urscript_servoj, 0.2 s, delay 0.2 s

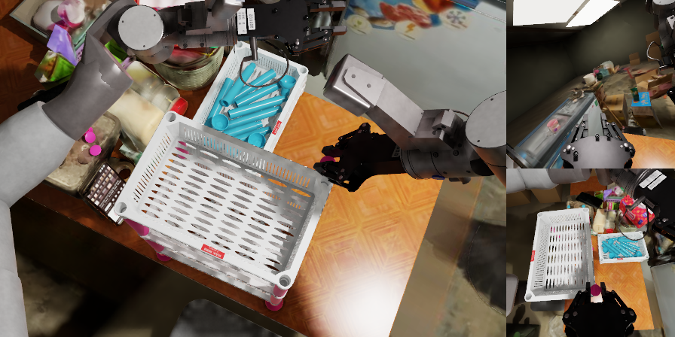R joints 107 33 -90 -86 63 49 58, 424 26 406, -4 61 -79, 100 -4 -8, 19. L joints -59 46 49 -81 -51 0 -39, 597 92 467, 47 -88 3, -83 -45 -33, 25. Camera 172 17 1018, 30 14 -94, 43 -90 0
servoj([1.8631, 0.5708, -1.5754, -1.4978, 1.0937, 0.8636, 1.0148]) # right
rq_move(184) # right
servoj([-1.0384, 0.8075, 0.8468, -1.4131, -0.8923, -0.0005, -0.6822]) # left
rq_move(163) # left

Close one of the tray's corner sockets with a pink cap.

servoj([1.8702, 0.5845, -1.5896, -1.5695, 1.0639, 0.8797, 0.9710]) # right
rq_move(255) # right
rq_move(158) # left
